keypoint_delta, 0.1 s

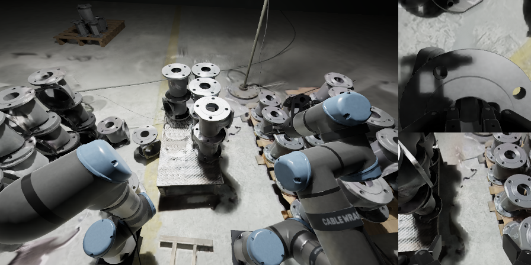R 333 487 406, 0 88 48, 100 2 -3, 87. L -435 928 360, 2 100 -2, 68 0 73, 25. Camera 1112, 2 77 64, 100 -3 0

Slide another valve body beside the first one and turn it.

L469494513489501514504501493
